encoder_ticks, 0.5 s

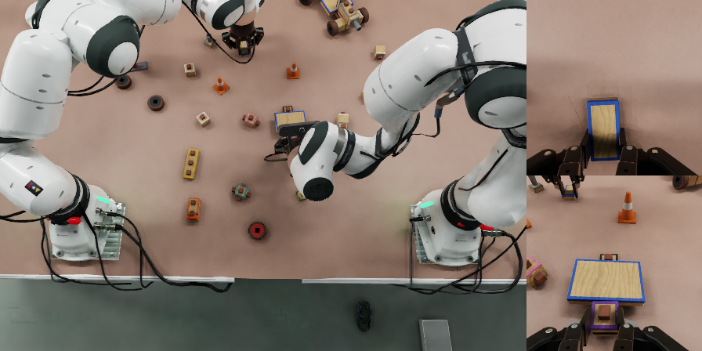R joints 51 21 26 -140 -95 131 151, 222 -84 39, 71 10 -70, 14 -99 0, 31. L joints -38 49 -3 -85 5 135 -53, 554 78 11, 0 0 -100, 17 -99 0, 32. Camera -264 -1 1123, 31 1 -95, 1 -100 0
2625,2286,2340,450,972,3538,3761,31,1620,2600,2014,1079,2110,3583,1445,32

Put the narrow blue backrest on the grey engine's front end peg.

2626,2315,2336,460,951,3530,3780,0,1620,2601,2014,1079,2110,3583,1445,0
